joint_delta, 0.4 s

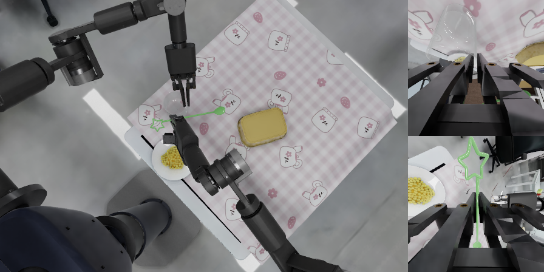R joints -22 88 23 -94 61 72 -60, 405 128 195, 19 61 -77, 54 59 60, 4. L joints -141 -82 131 -60 -81 102 -88, 485 165 97, -45 -55 -71, 77 -64 0, 6. Camera 332 -73 1153, 11 11 -99, 71 -70 0

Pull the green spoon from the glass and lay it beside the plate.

R522384360430548445291496 L500500500500500500500494
